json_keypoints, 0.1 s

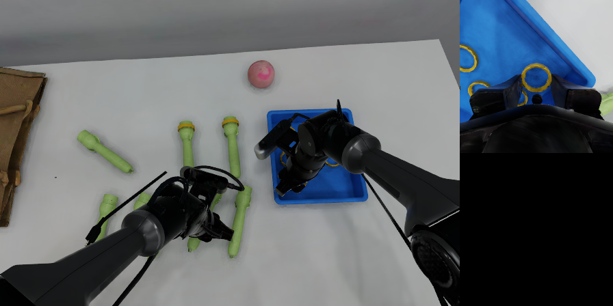R 393 -147 39, 1 1 -100, -65 76 0, 39. L 309 60 44, 10 -7 -99, 46 89 -1, 22. Camera 166 18 747, 38 -4 -92, -8 -100 0
{"right": {"points": [391.3, -148.0, 159.3, 411.9, -169.6, 39.3, 373.2, -124.7, 39.3]}, "left": {"points": [296.3, 68.3, 162.8, 318.4, 78.8, 43.4, 299.2, 41.3, 44.0]}}

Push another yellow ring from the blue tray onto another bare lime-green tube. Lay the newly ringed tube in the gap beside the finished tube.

{"right": {"points": [373.2, -134.2, 201.6, 373.7, -126.2, 81.4, 360.9, -111.0, 84.1]}, "left": {"points": [288.1, 107.2, 208.5, 303.9, 100.1, 89.3, 292.4, 83.7, 90.5]}}
